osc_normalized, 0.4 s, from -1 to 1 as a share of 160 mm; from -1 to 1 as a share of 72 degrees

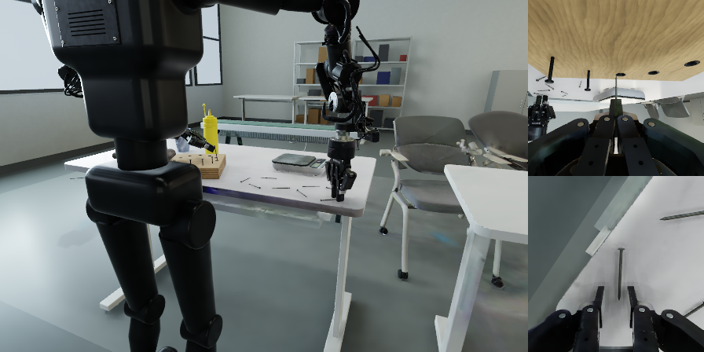R 250 -458 16, 0 0 -100, 78 63 0, 26. L 338 28 91, 42 -72 -55, 87 50 0, 1. Camera -575 -596 339, 87 39 -31, 41 -91 0

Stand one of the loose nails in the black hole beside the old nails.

[0.000, 0.000, 0.000, 0.000, 0.000, 0.000, 0.40, -0.002, 0.016, 0.014, 0.002, 0.003, 0.001, 1.00]
